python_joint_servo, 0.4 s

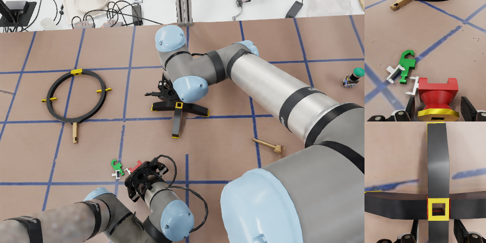R joints 113 -52 80 -119 -91 -149, 607 18 50, -1 -2 -100, 15 99 -2, 48. L joints -130 -112 -140 -10 134 -80, 346 154 25, 52 48 -71, 69 -73 0, 61. Camera 188 -38 806, 40 6 -92, 0 -100 -7
right.servo_j([1.967, -0.902, 1.398, -2.075, -1.587, -2.593])
right.gripper.move(0.048)
left.servo_j([-2.268, -1.961, -2.444, -0.172, 2.338, -1.403])
left.gripper.move(0.061)

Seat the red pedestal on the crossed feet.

right.servo_j([1.928, -1.041, 1.520, -2.030, -1.586, -2.647])
right.gripper.move(0.038)
left.servo_j([-2.253, -1.982, -2.450, -0.133, 2.335, -1.382])
left.gripper.move(0.062)
